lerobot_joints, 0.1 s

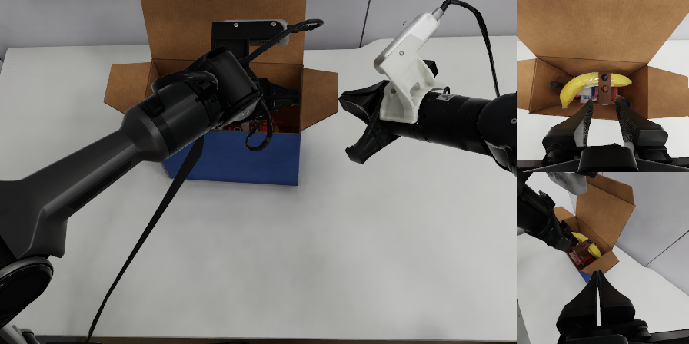R joints 15 78 -52 59 31 -78, 338 -110 277, 52 63 -57, 77 -64 0, 0. L joints -47 106 -93 25 64 -55, 363 42 239, 46 1 -89, 2 -100 0, 39. Camera -11 -21 851, 40 5 -92, 1 -100 -5
{"right_j1.pos": 15.1, "right_j2.pos": 77.8, "right_j3.pos": -51.5, "right_j4.pos": 59.5, "right_j5.pos": 31.1, "right_j6.pos": -78.0, "right_grip.pos": 0, "left_j1.pos": -46.8, "left_j2.pos": 105.9, "left_j3.pos": -93.4, "left_j4.pos": 25.0, "left_j5.pos": 63.8, "left_j6.pos": -55.3, "left_grip.pos": 39}

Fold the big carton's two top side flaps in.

{"right_j1.pos": 15.1, "right_j2.pos": 77.8, "right_j3.pos": -51.5, "right_j4.pos": 59.5, "right_j5.pos": 31.1, "right_j6.pos": -78.0, "right_grip.pos": 0, "left_j1.pos": -47.8, "left_j2.pos": 104.5, "left_j3.pos": -95.0, "left_j4.pos": 24.1, "left_j5.pos": 66.6, "left_j6.pos": -54.4, "left_grip.pos": 38}
